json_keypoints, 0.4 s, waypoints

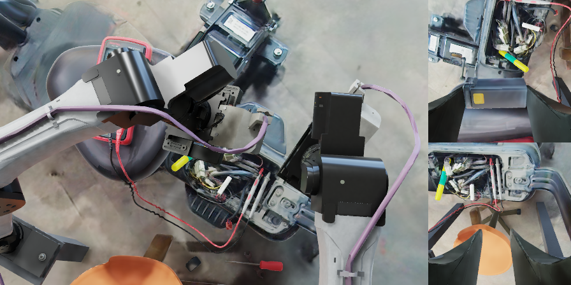R 333 -149 247, 34 12 -93, -9 -98 -15, 31. L 335 26 242, 22 -41 -88, -97 -16 -16, 68. Camera 131 -101 993, 24 13 -96, 46 -89 0
{"right": {"points": [293.0, -162.7, 359.3, 335.6, -123.7, 251.1, 331.1, -174.0, 243.2]}, "left": {"points": [309.2, 75.4, 348.5, 292.5, 18.4, 235.3, 378.1, 32.8, 249.7]}}

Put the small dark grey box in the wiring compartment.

{"right": {"points": [275.2, -219.5, 391.0, 320.6, -175.2, 284.1, 317.1, -238.8, 275.6]}, "left": {"points": [312.8, 36.6, 332.7, 312.0, -18.5, 223.5, 358.0, -10.6, 229.4]}}
